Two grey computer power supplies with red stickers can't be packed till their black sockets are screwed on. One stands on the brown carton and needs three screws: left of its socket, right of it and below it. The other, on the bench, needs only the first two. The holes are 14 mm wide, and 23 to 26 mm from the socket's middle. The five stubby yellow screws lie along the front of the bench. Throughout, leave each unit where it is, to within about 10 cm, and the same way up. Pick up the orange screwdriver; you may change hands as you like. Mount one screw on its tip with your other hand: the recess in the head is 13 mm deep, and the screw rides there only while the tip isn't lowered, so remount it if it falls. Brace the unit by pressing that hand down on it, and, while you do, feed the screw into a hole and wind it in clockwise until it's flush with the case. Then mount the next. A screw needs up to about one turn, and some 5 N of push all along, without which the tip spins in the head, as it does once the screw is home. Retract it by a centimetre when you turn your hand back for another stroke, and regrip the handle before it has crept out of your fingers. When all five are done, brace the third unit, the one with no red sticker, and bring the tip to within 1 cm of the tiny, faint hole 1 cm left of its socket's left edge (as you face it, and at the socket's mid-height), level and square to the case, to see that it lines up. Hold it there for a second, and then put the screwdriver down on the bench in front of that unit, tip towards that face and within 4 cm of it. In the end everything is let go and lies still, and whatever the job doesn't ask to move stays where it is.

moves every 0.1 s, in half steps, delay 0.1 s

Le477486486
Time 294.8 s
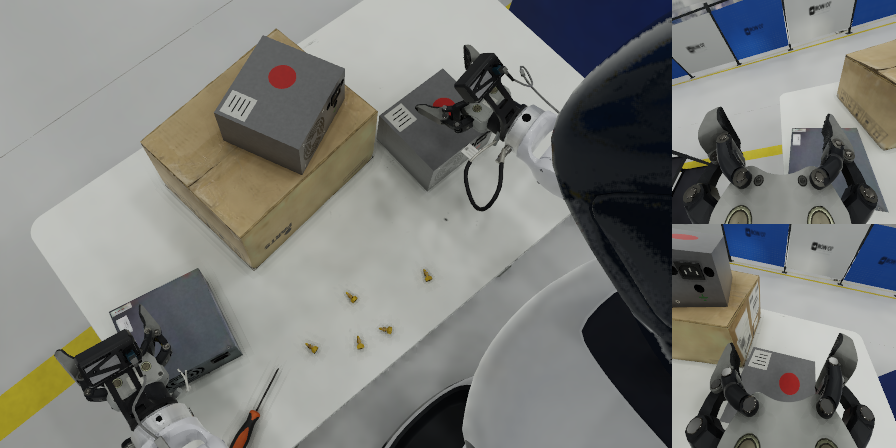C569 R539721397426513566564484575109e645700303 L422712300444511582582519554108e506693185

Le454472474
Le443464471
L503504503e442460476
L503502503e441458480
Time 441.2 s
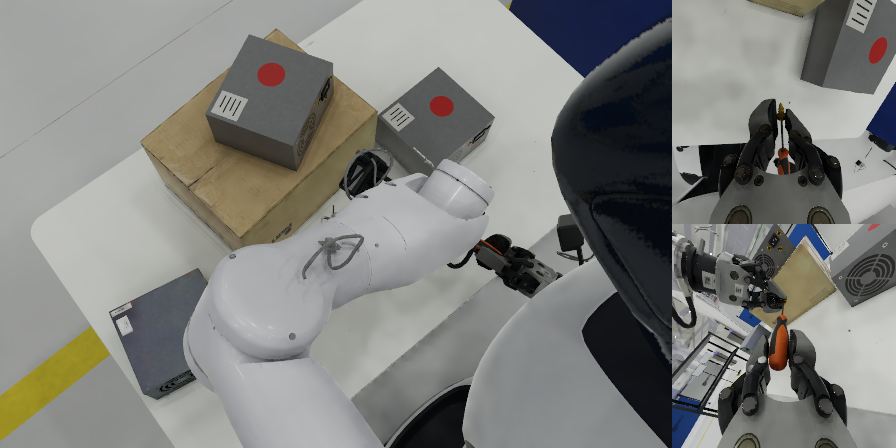C569 R555738332416493554533573560024e656686270 L532738352499590543556465575011e483637281

L498490496500500500516
L499480492
L506468492503504503500
L513460497505508504500
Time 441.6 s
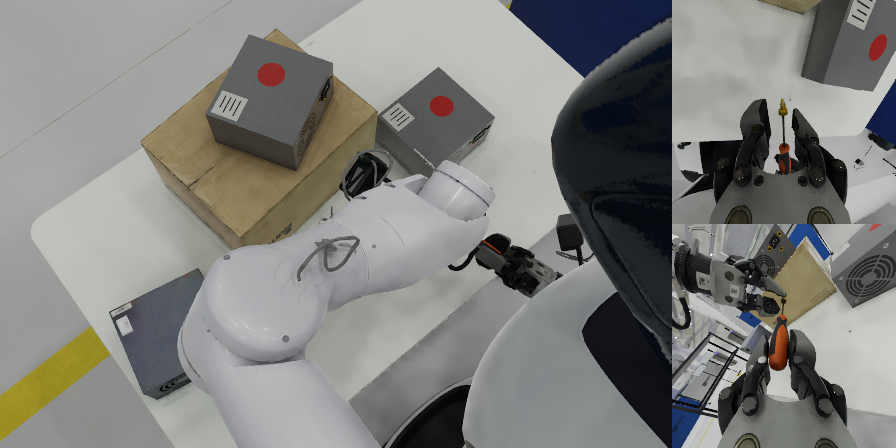C569 R555738332416493554533573560024e656686270 L532735350499590543557465574029e482636281

R511504506504502495490 L528470513509518508500e520470514
R518506513506502492490 L538482529513526513500e536476522
R538512526516506484490 L549494535514530514500
R555516538522508477490 L549498541514532514500
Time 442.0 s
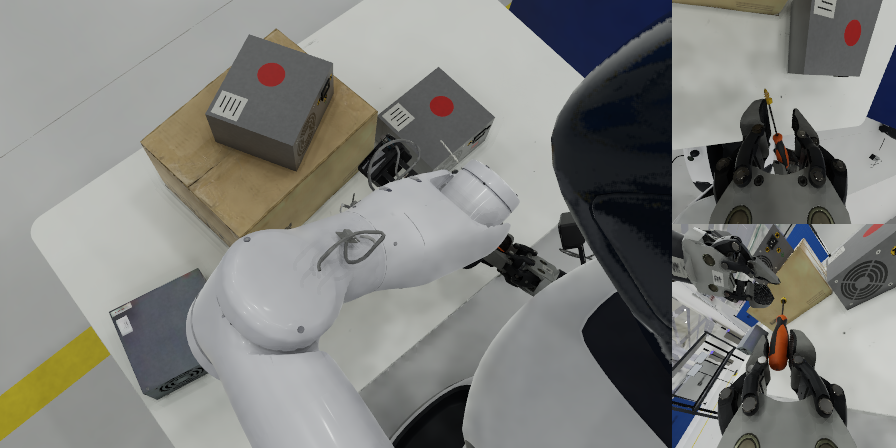C569 R557739334417494555536569562024e657686271 L539730354500587550569464563029e486632283

R562518541523508475490 L546502541513530516500
R563518540523508475490 L541502542514528514500
R544514526517506483490 L527502527508520509500e521514509
R542514527517506483490 L514506530508518509500e515518504
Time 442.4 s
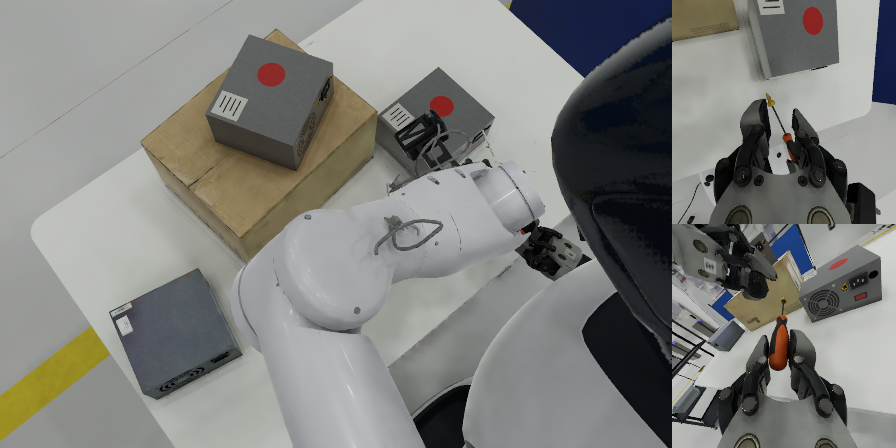C569 R568742342420498560550552569024e659684272 L548730362503582558584467543029e496631287

R552518535521508478490 L518514538511522509500
R544514529514506483490 L514512527506516508500
R544514526515506482490 L508512525506514508471
R554516535522508477490 L509512536508518509471e512528502
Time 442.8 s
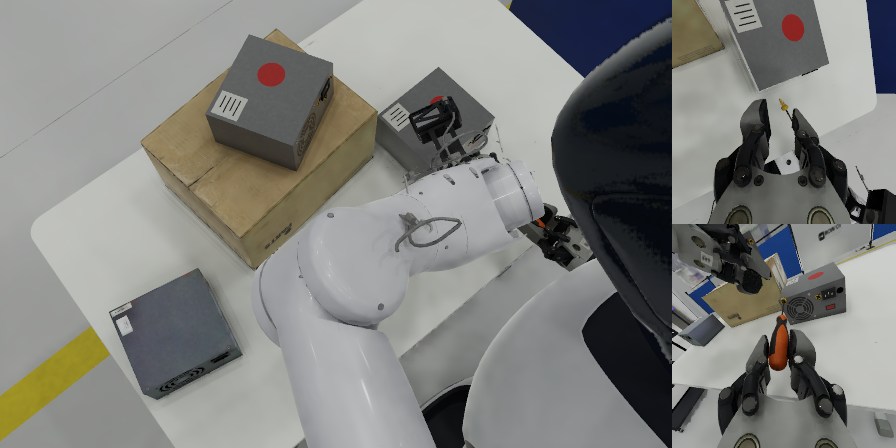C569 R576745348423500563559537572024e661683273 L551732368506578562591470530023e499634288

R545514527516506484490 L505512525505514507484e500534497
R544514526516506484490 L507514519505510504500
R552516535522508477490 L508514528508514506500
R540510530517506483490 L505510522505512507500
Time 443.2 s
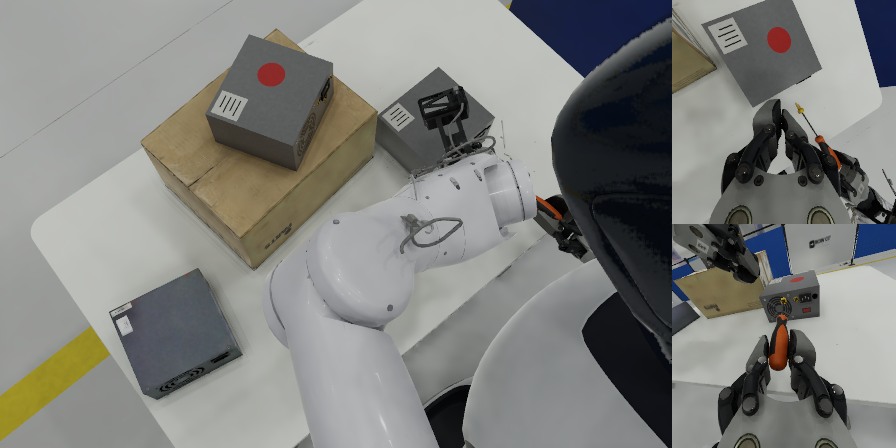C569 R585748354426502567567519572024e662683274 L553733374509575566595474518000e501638289

R535512529517506483490 L505510519503512505500e504526498
R542516537525508476490 L505512528506516508500e503534497
R526518540526508475490 L505516528506512505500
R503520537523508475490 L507512526506512505500
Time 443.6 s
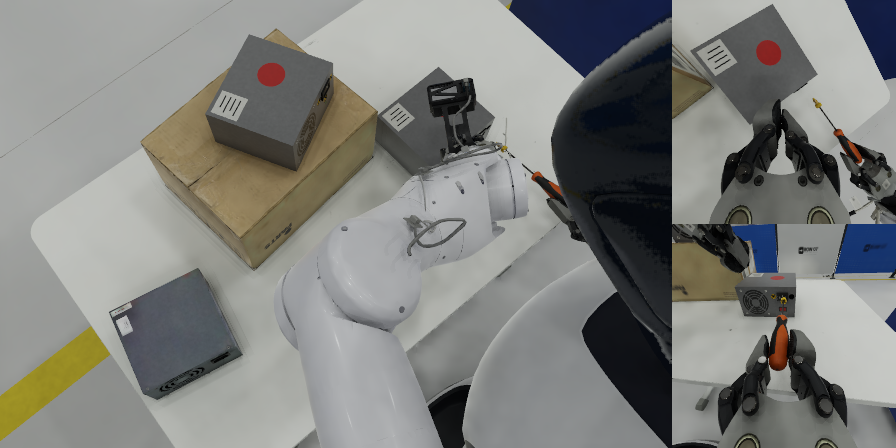C569 R593752361430502572572497570024e661684276 L555735379512572568597478506000e504642289

R492514525517506483490 L506512524505514507500
R491510514510504491490 L504512524505512507500e508530496
R495506506519502480490 L502512523505510507500e504536493
R497504503528500466490 L503516518503508503500
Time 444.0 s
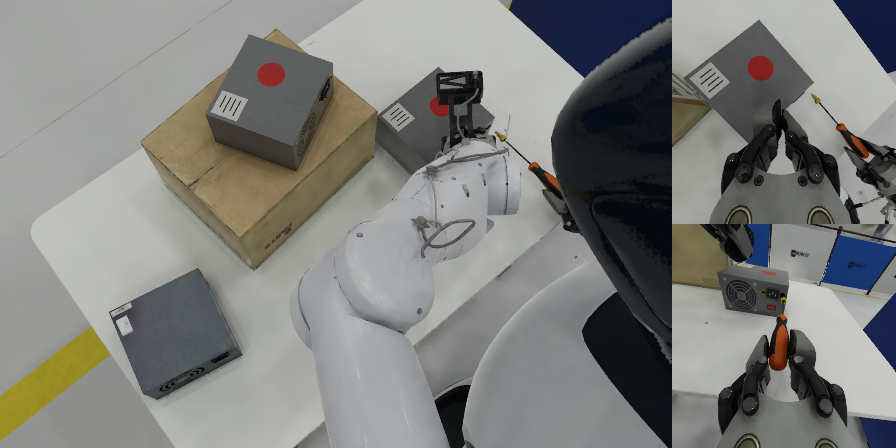C569 R592754366434502575573479565024e658688278 L556737384515570570599484495000e507646289

R500502500536500457490 L500512516503506503500
R498498499544498451490 L500512513500504503500
R498500499543498448490 L498514512500506503500e504528493
R500500500541498451490 L498512512e502528491
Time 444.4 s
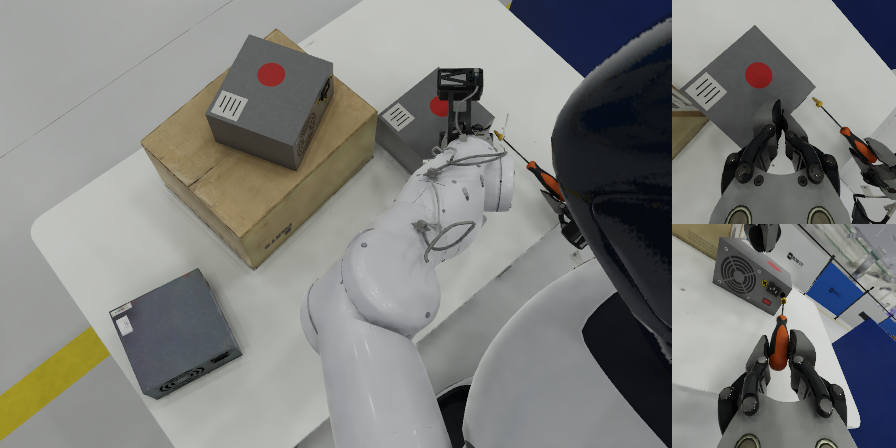C569 R593755367434502575559439553024e658688278 L557739387517569571599486490000e509650288

R498498499524498471490 L498510506
R498500499526498469490 L495510506500500500500
R498500499540498455490 L496510507502504501500
R501500498526498472490 L499508504
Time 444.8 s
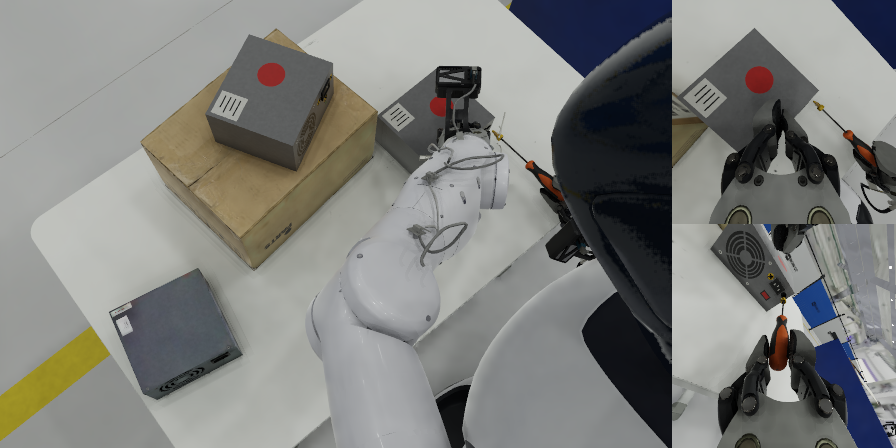C569 R593755368435503576536414535024e659687278 L556741389518568571598486488000e510654287

R500500500524500471490 L497510503
R500502500540500452490 L497510503e502524491
R500498500526500472490 L499508502
R504498501505500494490 L497506500
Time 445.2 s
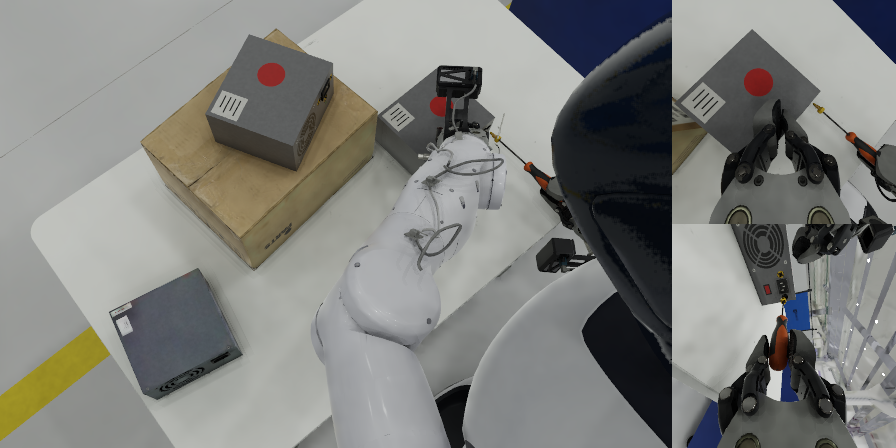C569 R593755368435503576512402514024e658687278 L556742390518568571598487487000e510657286

L494502501
Re495502493
Re494502495
hold
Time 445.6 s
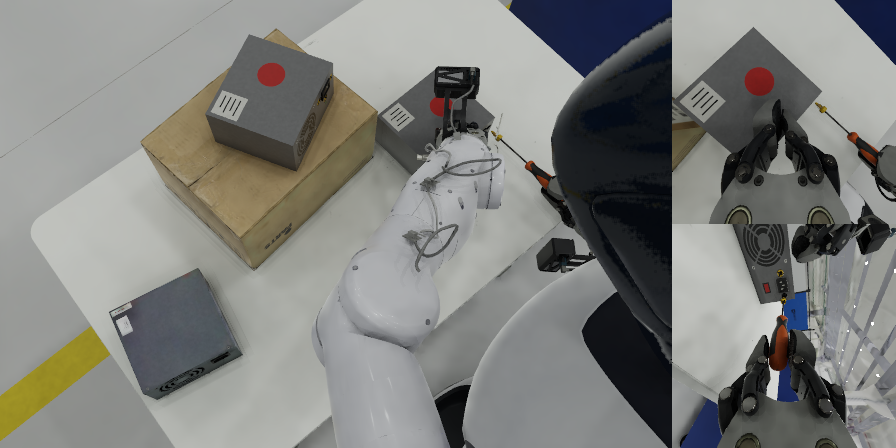C569 R593755368435503576510401513024e658688277 L556743390518568571598487488000e510658286

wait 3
R497500503 L500502500
R495500503 L501504498
R493498505 L501504498
R494498508e479510488 L500504500
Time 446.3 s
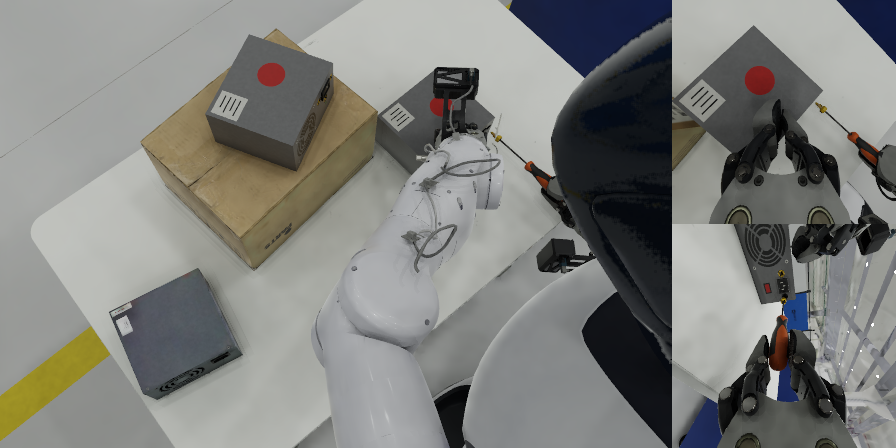C569 R593755368435504575510401513024e657688276 L556743390518568571598487488000e510658286

R491498511e475514487 L499504502
R489498517 L502504501e499520492
R487498518 L503506500e499522492
R489498517 L501508496
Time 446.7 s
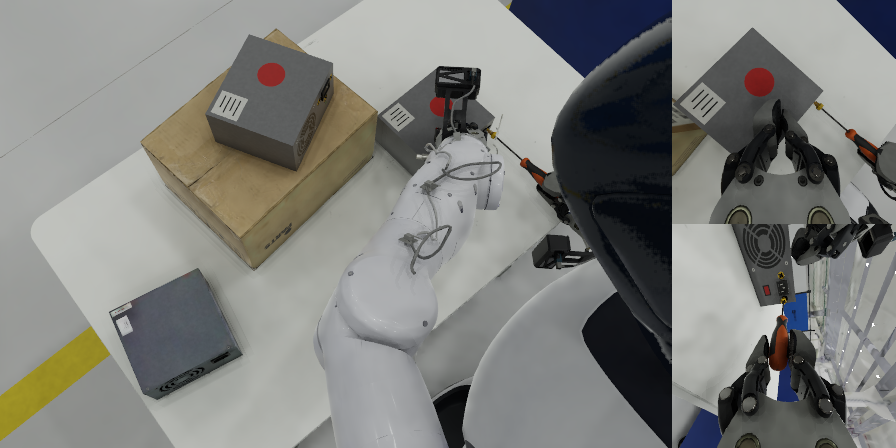C569 R591755370434504575510401513024e655689275 L556743391518568571598488486000e510660285

R494500511 L498508496
R494500508e481510495 L498508496
R492502509e480512493 L498506496
R494500511503500503490 L498506496
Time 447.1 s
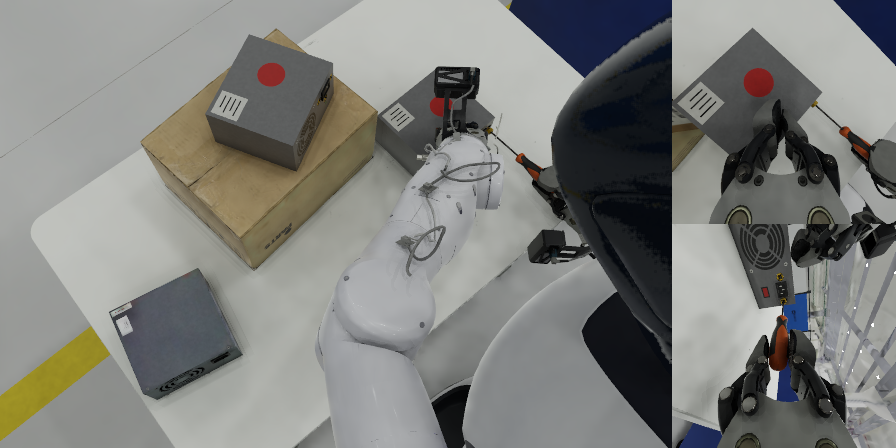C569 R590755372434504575510401513024e653691275 L556743391519568571598487487000e510661285

R494498511 L498508496
R495498506482500524490 L498508496e496516492
R496498505463500545490 L498506496e496518492
R496498505450498560490 L499506494
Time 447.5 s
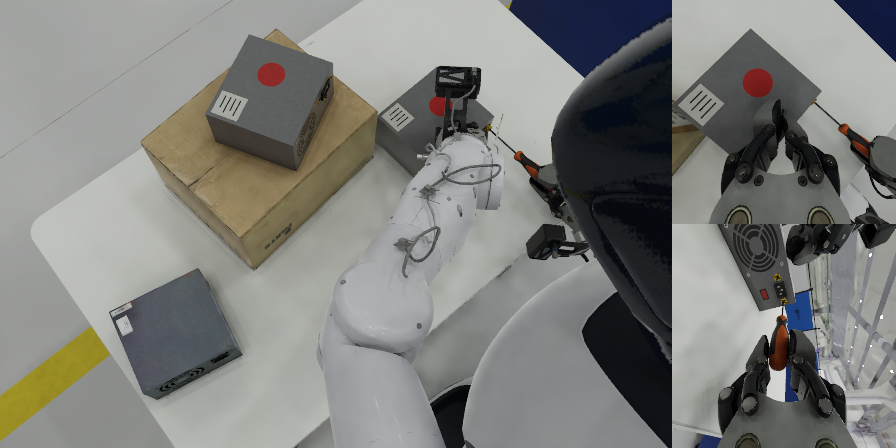C569 R589755373434502575522405522024e652692276 L556743391518567572598488486000e510662284

R496498505442498569490 L498506496
R496498505438500571490 L498506496
R497498503438500571490 L499506494
R497498503438500571490 L498506496
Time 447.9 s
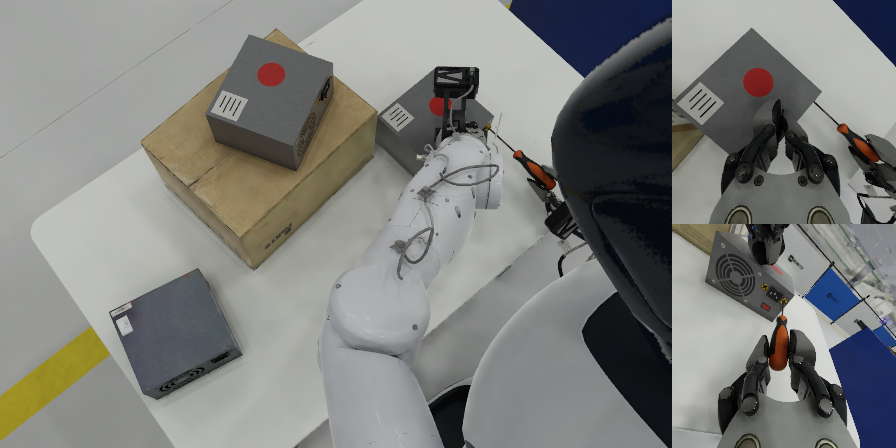C569 R587755372433502574562446557024e652692278 L556743391518567572598486487000e510663284

R497498503437500573490 L498506496
R497498503437500573490 L498506496e498514493
R499498504438500571490e500504510 L498506496e499516492
R499500504438502571490e500504510 L498506496
